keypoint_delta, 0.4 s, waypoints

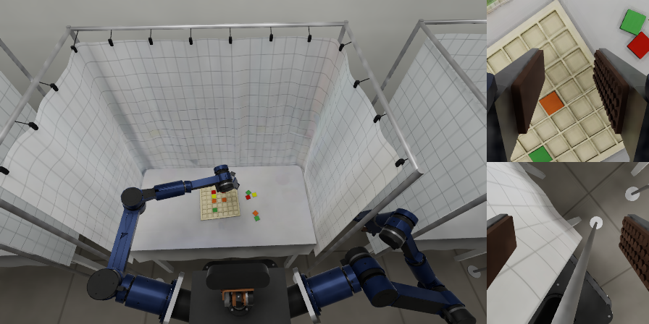R 481 1034 371, -2 96 28, 77 20 -61, 63. L -62 1216 652, 9 96 28, 90 4 -44, 32. Camera 1337, 0 83 55, 100 0 0

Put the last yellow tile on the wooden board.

R500500500496499503503501497 L538545506533492452554503493
